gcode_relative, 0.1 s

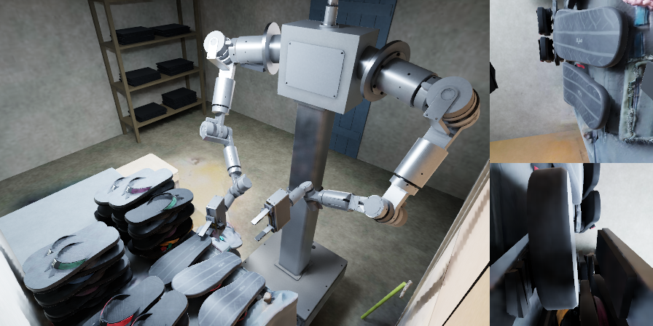R 590 -66 40, 94 35 3, -1 -5 100, 33. L 450 91 84, 98 -9 -17, -17 3 -98, 96. Camera 1061 580 928, -61 -55 -56, -67 74 0

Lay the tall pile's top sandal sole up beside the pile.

T1 G91 G1 X-1.1 Y1.1 Z-1.4 A-0.9 B0.4 C0.3 S32.2
T2 G91 G1 X0.0 Y0.0 Z0.0 A0.0 B0.0 C0.0 S95.9
